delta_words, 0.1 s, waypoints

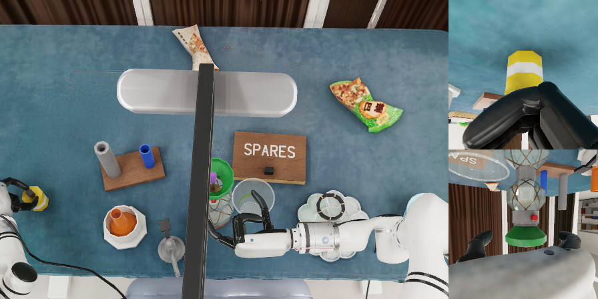R 16 995 328, -50 27 82, -86 0 -52, 100, tips -2 74 140, -10 163 144, -18 70 92, -34 75 80, -51 77 69. L -451 1145 409, 51 71 49, -70 1 71, 28, tips -2 97 119, 17 124 146, 20 69 88, 37 74 78, 53 77 69. Camera 1209, 0 91 42, 100 0 0

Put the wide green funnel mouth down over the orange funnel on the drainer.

R left 10 up 15 away 15 tipaway 1 cw 1 open 4t500502499i500498501 L left 9 up 11 near 8 cw 1 tipleft 1 open 7t500500499i500499500
